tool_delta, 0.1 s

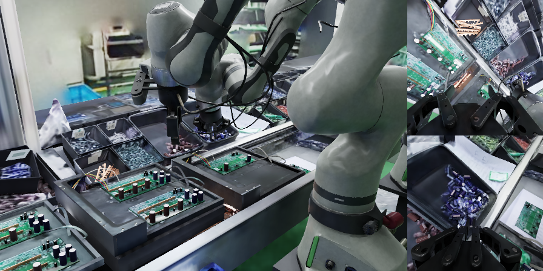R 36 474 1219, 10 85 52, 98 0 -19, 12. L -74 351 922, 2 94 34, 2 -34 94, 88. Camera 521, 0 36 93, 100 0 0

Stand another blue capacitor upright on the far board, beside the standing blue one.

R504501493500500500489 L500500500
